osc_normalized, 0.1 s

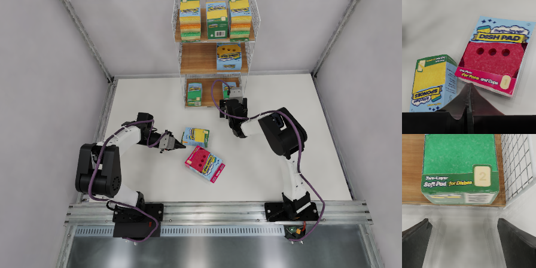R 496 -106 35, 92 0 -39, 2 -100 4, 78. L 244 121 119, -7 -95 -32, -94 17 -30, 0. Camera -158 15 939, 49 3 -87, 0 -100 -4

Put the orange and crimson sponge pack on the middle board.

[-0.093, 0.005, 0.016, -0.020, 0.003, 0.014, -0.81, 0.002, 0.000, -0.011, 0.000, 0.000, 0.000, 1.00]
